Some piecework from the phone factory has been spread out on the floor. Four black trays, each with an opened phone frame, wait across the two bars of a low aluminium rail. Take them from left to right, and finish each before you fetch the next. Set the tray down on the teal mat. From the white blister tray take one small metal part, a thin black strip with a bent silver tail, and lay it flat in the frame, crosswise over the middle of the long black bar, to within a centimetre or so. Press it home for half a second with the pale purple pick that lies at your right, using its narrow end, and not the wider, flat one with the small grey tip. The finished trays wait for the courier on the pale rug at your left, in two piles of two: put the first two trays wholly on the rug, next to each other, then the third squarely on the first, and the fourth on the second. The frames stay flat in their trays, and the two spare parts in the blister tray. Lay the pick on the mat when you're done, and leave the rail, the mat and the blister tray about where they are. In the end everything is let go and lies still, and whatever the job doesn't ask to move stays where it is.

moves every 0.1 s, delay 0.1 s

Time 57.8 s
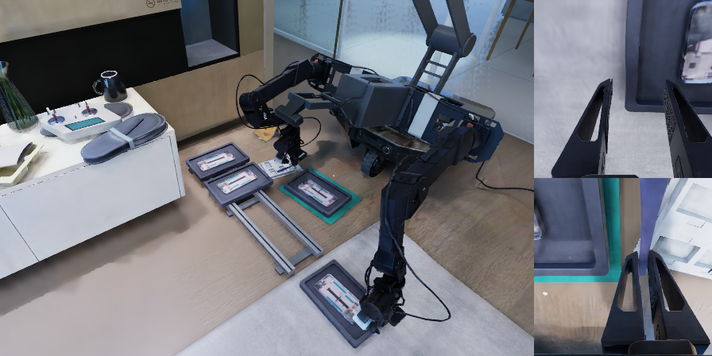C541 R533746542505600508432497573007 L580742364501600501442500582033

R534497439488501509493
R532498443487501511493
R527499457489501508493
R520499469492501506493
R508499485496501504493
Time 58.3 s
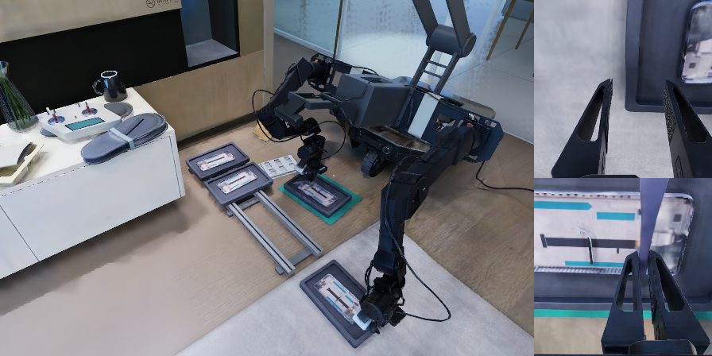C541 R547746516489599490432499573007 L580742364501600501442500582033

R503499493
hold
hold
hold
hold
R504503492499500502493
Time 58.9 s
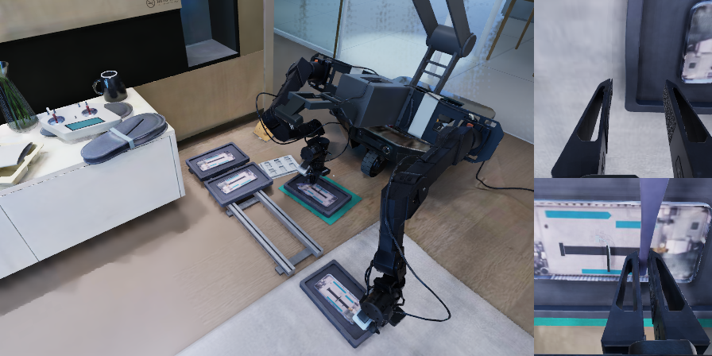C541 R549746514486598488433500574007 L580742364501600501442500582033

R509507485497499503493
R512510485497499502493
R510512488498499502493
R504511493
R501509497
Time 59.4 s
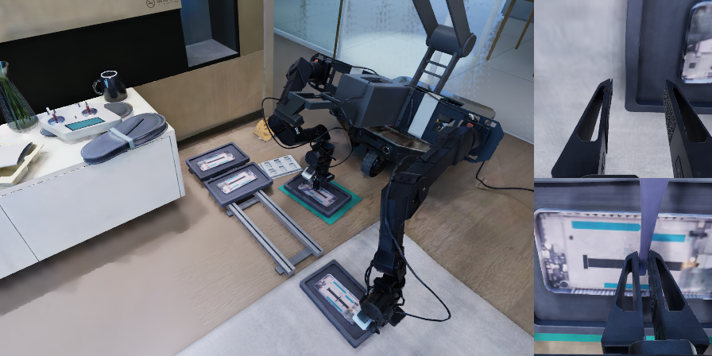C541 R552749508483597485431500573007 L580742364501600501442500582033

R498507499
R498507500
R498506502
R499504502
R500503503
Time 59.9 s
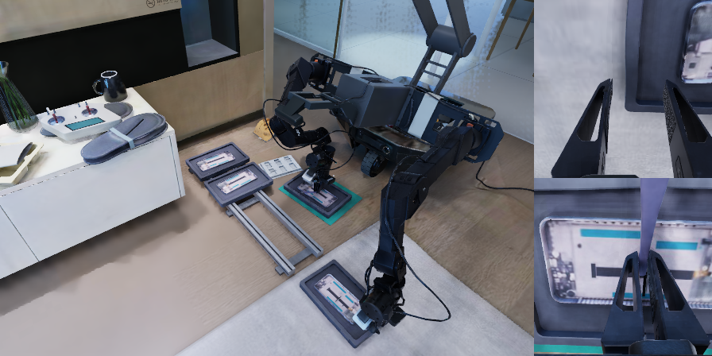C541 R552751506483597483432501573007 L580742364501600501442500582033

R499503503
R499503503
R500503503
R500503502
R500503502
R500502502
R500502503
R500502503
R500502503
R497494501501500499493 L500500512
R495487500502500498493 L501500523500499500500
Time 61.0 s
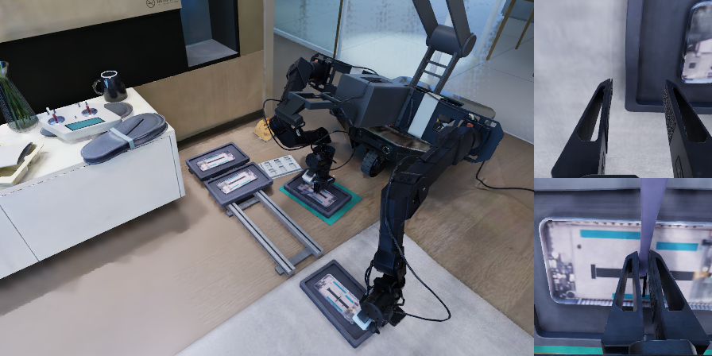C541 R552751506483597483432501573007 L580742364501600500442500582033

R491484507504500496493 L503500545501498500500
R487484512504500495493 L502499558501498500500
R480490529505500495493 L504499570502497500500
R474496543505500494493 L505499573502497500500
R467501557507500494493 L505499575502498500500
